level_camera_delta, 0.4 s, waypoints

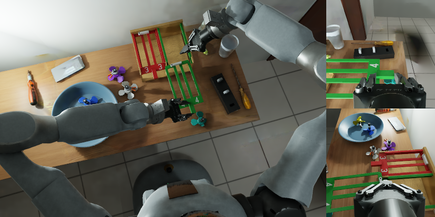R 74 888 441, -60 80 -9, -17 -1 99, 0. L 116 967 227, 73 64 23, 30 1 -96, 44. Camera 1109, 0 97 23, 100 0 0

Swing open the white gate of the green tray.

R504537471502485486500 L500500498499500500456
